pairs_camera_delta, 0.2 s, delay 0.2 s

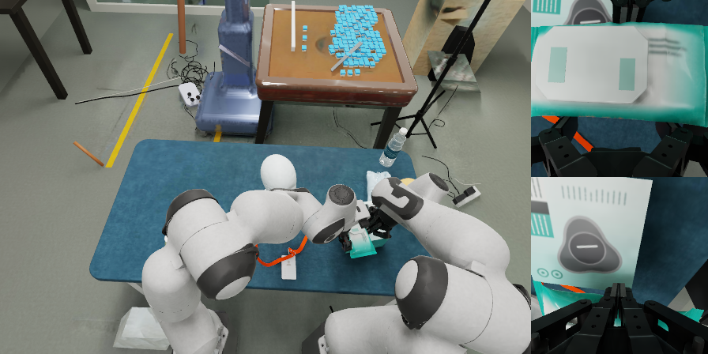R 375 195 1093, -36 55 75, 27 83 -48, 1. L 270 214 1088, 20 51 84, 27 80 -54, 85. Camera 1169, 1 -56 -83

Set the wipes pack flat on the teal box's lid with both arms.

R: position x=+19 y=-25 z=+16 rotation rx=+0.1 ry=+3.9 rz=+6.8 grip=-1 | L: position x=+37 y=-33 z=+29 rotation rx=+0.0 ry=+4.1 rz=+4.7 grip=-1
